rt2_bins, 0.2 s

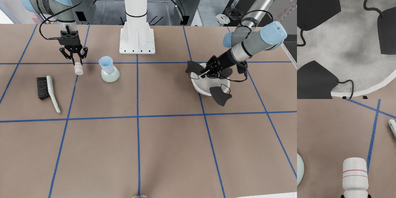R 284 -354 105, 39 -11 -91, 24 -95 22, 36. L 408 366 141, -8 -41 -91, 98 -18 0, 29. Camera 803 5 703, -41 7 -91, 6 100 5

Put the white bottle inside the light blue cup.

0 140 142 144 99 150 139 254 128 128 128 128 128 128 169
